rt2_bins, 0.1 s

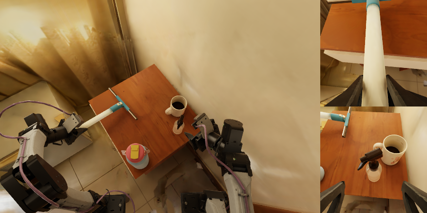R 284 -173 208, 62 48 -62, 62 -79 0, 73. L 333 325 95, 44 -54 -72, -78 -63 -1, 27. Camera 78 -18 927, 39 -2 -92, -3 -100 2

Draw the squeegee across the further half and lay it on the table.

0 128 128 128 128 128 128 45 129 121 122 122 126 124 255
